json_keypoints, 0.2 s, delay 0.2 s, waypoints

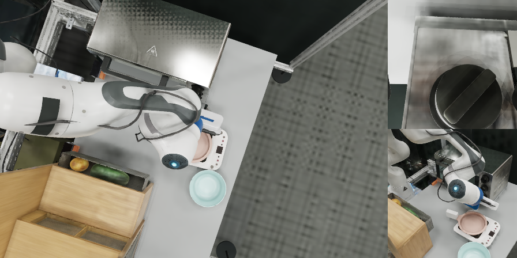R 535 141 76, -1 66 -75, -100 2 3, 61. Camera 565 26 941, -1 4 -100, 95 31 0
{"arm": {"points": [536.5, 61.5, 166.0, 575.8, 140.4, 75.1, 494.9, 141.6, 77.2]}}

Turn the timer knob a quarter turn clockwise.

{"arm": {"points": [513.5, 56.0, 177.3, 567.5, 133.9, 93.2, 486.5, 133.6, 80.7]}}
